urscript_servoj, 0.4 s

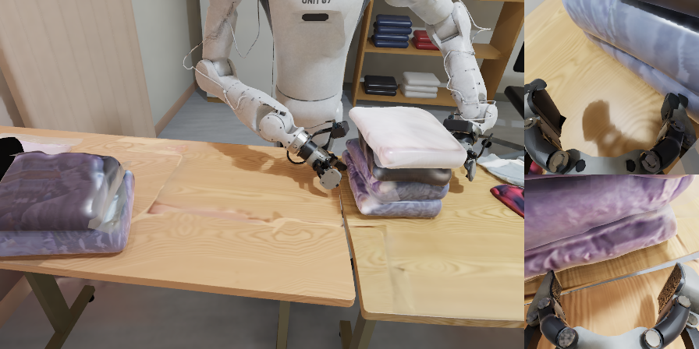R joints -87 -75 47 -96 -101 -26 14, 292 113 36, 35 82 -45, 93 -29 20, 120. L joints 128 -47 -100 -84 90 -26 40, 255 399 45, 75 -53 -40, -64 -73 -24, 118. Camera 1142 -62 622, -82 -5 -57, -8 100 1
servoj([-1.5260, -1.3053, 0.8225, -1.6738, -1.7587, -0.4572, 0.2411]) # right
rq_move(0) # right
servoj([2.2270, -0.8195, -1.7426, -1.4706, 1.5750, -0.4489, 0.7026]) # left
rq_move(5) # left

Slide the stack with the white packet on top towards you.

servoj([-1.5136, -1.3340, 0.8051, -1.6426, -1.7597, -0.4518, 0.2013]) # right
servoj([2.1906, -0.8166, -1.7121, -1.4261, 1.5896, -0.4576, 0.7500]) # left
rq_move(0) # left
